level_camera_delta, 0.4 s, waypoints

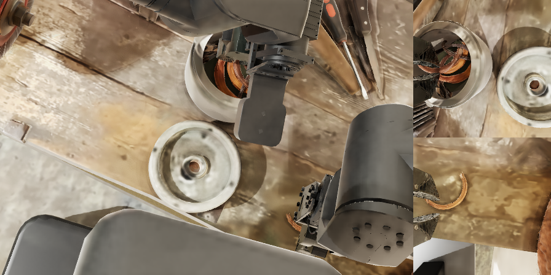R 293 798 21, 16 99 -5, -30 0 -96, 21. L 172 727 260, 2 98 17, -99 0 14, 9. Camera 840, 17 97 19, 99 -17 0

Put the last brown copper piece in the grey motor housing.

R504514498501502500501 L502511503500500500491
